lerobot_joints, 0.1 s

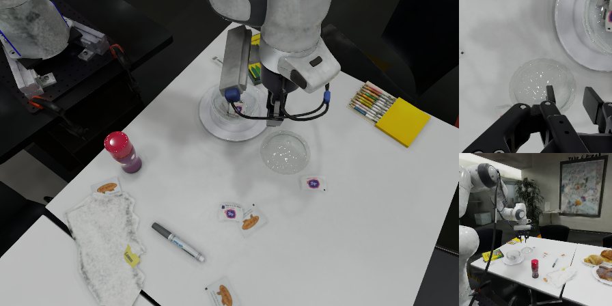R joints 29 35 -13 -103 10 138 -25, 630 196 128, 1 1 -100, -57 83 0, 37. Camera 801 -134 653, -30 34 -89, 74 67 1
{"j1.pos": 29.4, "j2.pos": 34.5, "j3.pos": -13.3, "j4.pos": -102.6, "j5.pos": 10.5, "j6.pos": 137.6, "j7.pos": -24.9, "grip.pos": 42}

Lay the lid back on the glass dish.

{"j1.pos": 25.9, "j2.pos": 46.7, "j3.pos": -11.7, "j4.pos": -85.5, "j5.pos": 11.3, "j6.pos": 131.6, "j7.pos": -26.8, "grip.pos": 42}
